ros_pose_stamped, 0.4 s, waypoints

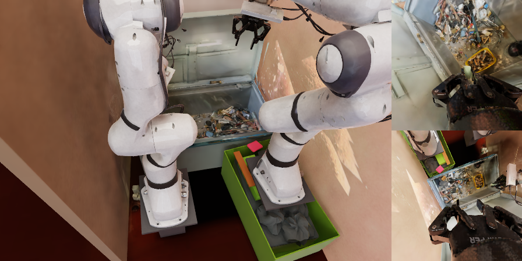R 350 -155 638, 3 18 -98, 33 93 18, 56. L 464 179 330, 25 -35 -90, -73 55 -42, 22. Camera -468 189 1138, 64 -12 -76, -19 -98 -1
right_pose: {position: {x: 0.3496, y: -0.1545, z: 0.6378}, orientation: {x: 0.166, y: 0.982, z: 0.090, w: 0.001}}
right_gripper: {position: 0.0563}
left_pose: {position: {x: 0.4637, y: 0.1793, z: 0.3299}, orientation: {x: -0.423, y: 0.879, z: -0.219, w: 0.038}}
left_gripper: {position: 0.0218}

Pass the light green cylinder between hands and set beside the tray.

right_pose: {position: {x: 0.3293, y: -0.2019, z: 0.6495}, orientation: {x: 0.087, y: 0.991, z: 0.045, w: 0.086}}
right_gripper: {position: 0.0561}
left_pose: {position: {x: 0.4780, y: 0.2177, z: 0.2558}, orientation: {x: -0.487, y: 0.865, z: -0.109, w: 0.046}}
left_gripper: {position: 0.0000}
